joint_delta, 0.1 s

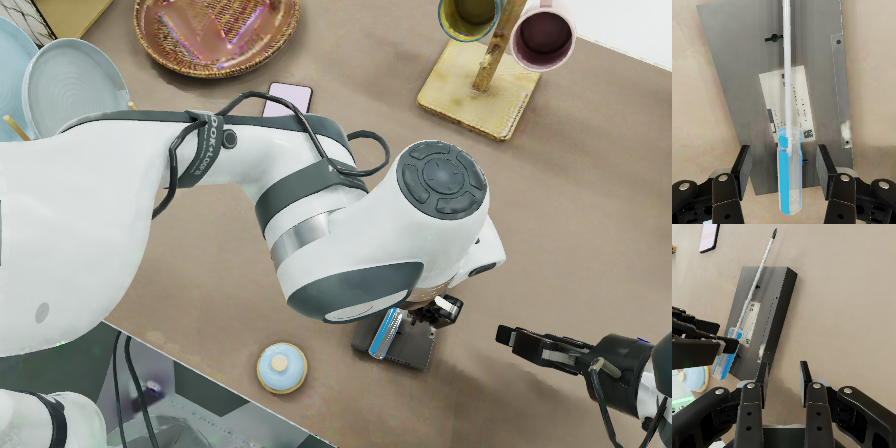R joints 8 -17 10 -156 76 137 -60, 385 -131 84, 14 70 -71, 39 -69 -61, 30. L joints -24 0 -24 -132 -2 132 -42, 362 15 56, -1 1 -100, -4 -100 -1, 55. Camera 155 -4 760, 36 18 -92, 45 -89 0

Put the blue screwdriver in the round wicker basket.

R500500500500500500500499 L496508497489512523472501
